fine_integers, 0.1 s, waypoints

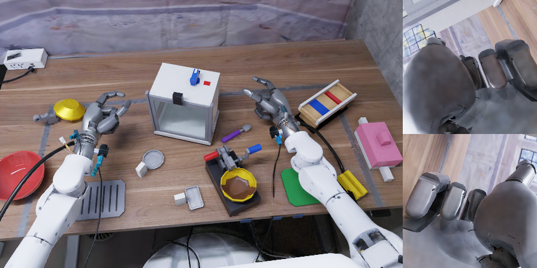R 680 -186 121, 53 84 7, -78 45 44, 96, tips -44 -104 247, -45 -222 247, -9 -135 152, 11 -139 143, 32 -146 135. L 632 202 169, 48 -87 4, 83 45 -33, 36, tips -23 145 241, -22 188 241, 0 141 147, 18 145 139, 35 150 128. Camera 36 32 885, 53 -5 -84, -10 -100 0
67998,-18647,12067,-4406,15530,11654,9600,-4420,-10387,24733,-4515,-22244,24655,-851,-13530,15160,1098,-13857,14284,3233,-14573,13502,63171,20227,16901,5858,15292,-10964,3551,-2252,14472,24113,-2191,18850,24106,17,14137,14665,1769,14486,13887,3549,15028,12845

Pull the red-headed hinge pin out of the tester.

67998,-18647,12067,-4406,15530,11654,9600,-4420,-10387,24733,-4515,-22244,24655,-851,-13530,15160,1098,-13857,14284,3233,-14573,13502,54121,16166,17020,9223,17879,-9160,3536,-2252,14472,24113,-2191,18850,24106,17,14137,14665,1769,14486,13886,3549,15028,12846
